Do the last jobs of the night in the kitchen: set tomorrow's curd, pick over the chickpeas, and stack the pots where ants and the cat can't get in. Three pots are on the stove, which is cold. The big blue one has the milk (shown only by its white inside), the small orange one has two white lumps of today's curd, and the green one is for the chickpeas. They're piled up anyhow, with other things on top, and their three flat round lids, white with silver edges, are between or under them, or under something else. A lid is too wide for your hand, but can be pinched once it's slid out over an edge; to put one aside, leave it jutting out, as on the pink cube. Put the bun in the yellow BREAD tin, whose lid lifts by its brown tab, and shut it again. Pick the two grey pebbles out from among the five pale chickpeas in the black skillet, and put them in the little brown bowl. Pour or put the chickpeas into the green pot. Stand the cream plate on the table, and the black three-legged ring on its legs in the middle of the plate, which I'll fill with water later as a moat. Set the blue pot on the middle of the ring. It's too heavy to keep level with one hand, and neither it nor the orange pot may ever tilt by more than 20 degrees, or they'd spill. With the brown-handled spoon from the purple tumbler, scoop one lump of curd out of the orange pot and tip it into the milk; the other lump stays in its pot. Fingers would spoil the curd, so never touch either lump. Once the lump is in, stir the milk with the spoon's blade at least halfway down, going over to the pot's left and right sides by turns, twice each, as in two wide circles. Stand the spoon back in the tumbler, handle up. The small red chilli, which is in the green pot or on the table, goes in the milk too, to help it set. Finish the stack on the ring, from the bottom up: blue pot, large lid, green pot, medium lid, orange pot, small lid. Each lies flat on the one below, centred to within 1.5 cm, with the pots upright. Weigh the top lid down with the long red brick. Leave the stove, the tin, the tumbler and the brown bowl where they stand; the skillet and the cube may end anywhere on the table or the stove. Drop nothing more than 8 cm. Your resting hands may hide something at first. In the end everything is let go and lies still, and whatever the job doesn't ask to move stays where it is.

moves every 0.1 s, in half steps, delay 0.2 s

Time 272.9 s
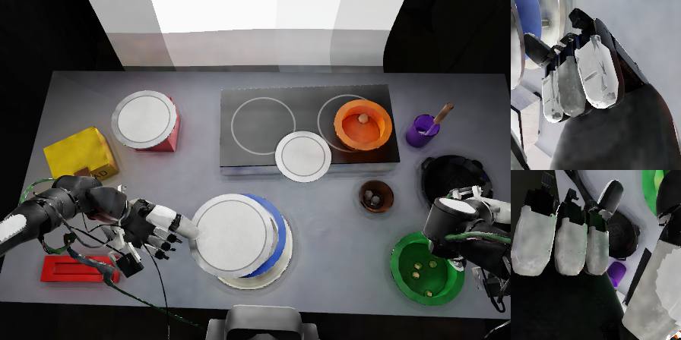C569 R592688278482598489415479451037 L459693289599514496486599500022

L464480508
L482462507
L506462502
L522470499
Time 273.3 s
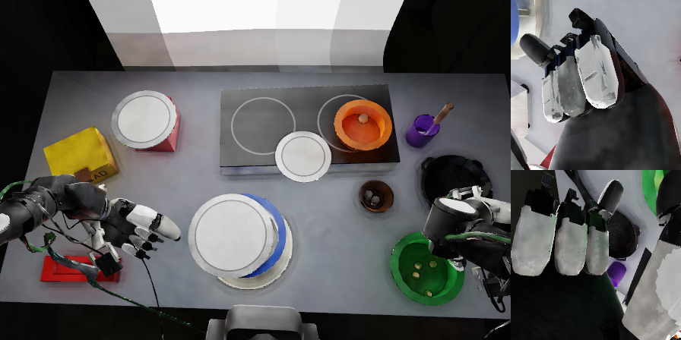C569 R592688278482598489415479451037 L451691290599516497484599500023

L532484496
L536492496
L536498496
L536498494
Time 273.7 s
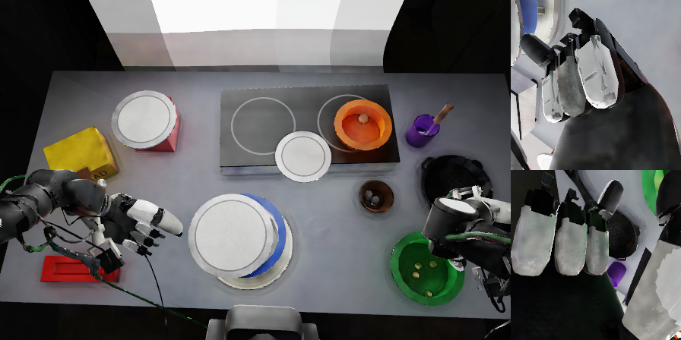C569 R592688278482598489415479451037 L455686291599516499484599500023

L536498494
L534498494
L510498494
L486496495
